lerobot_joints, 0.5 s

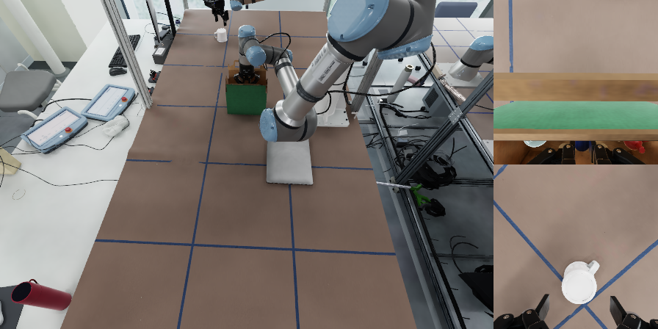R joints 80 -72 67 -75 134 -33, 632 -748 116, 0 1 -100, 72 -69 -1, 88. L joints -29 -144 -88 -81 -110 21, 422 -15 127, 0 0 -100, -100 2 0, 22. Camera 378 1109 1013, 2 -58 -82, -100 -4 -1
{"right_j1.pos": 80.0, "right_j2.pos": -71.8, "right_j3.pos": 67.2, "right_j4.pos": -75.3, "right_j5.pos": 134.2, "right_j6.pos": -32.5, "right_grip.pos": 100, "left_j1.pos": -28.6, "left_j2.pos": -144.0, "left_j3.pos": -88.4, "left_j4.pos": -80.6, "left_j5.pos": -109.9, "left_j6.pos": 20.9, "left_grip.pos": 25}

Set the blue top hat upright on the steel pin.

{"right_j1.pos": 80.0, "right_j2.pos": -71.8, "right_j3.pos": 67.2, "right_j4.pos": -75.3, "right_j5.pos": 134.2, "right_j6.pos": -32.5, "right_grip.pos": 100, "left_j1.pos": -28.7, "left_j2.pos": -144.1, "left_j3.pos": -88.9, "left_j4.pos": -79.9, "left_j5.pos": -110.0, "left_j6.pos": 21.0, "left_grip.pos": 0}
